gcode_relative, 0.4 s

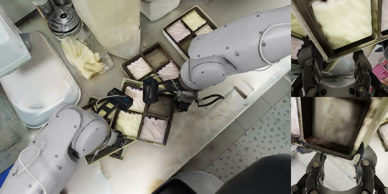R 327 -209 123, 1 23 -97, 76 -63 -15, 57. L 365 -3 121, -8 -22 -97, -95 -29 14, 57. Camera 225 -2 881, 22 -18 -96, -64 -77 0

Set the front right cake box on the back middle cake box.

T1 G91 G1 X29.9 Y62.7 Z-0.4 A-0.2 B-0.3 C-2.2 S55.0
T2 G91 G1 X37.1 Y61.2 Z0.0 A0.0 B0.0 C-1.5 S55.1
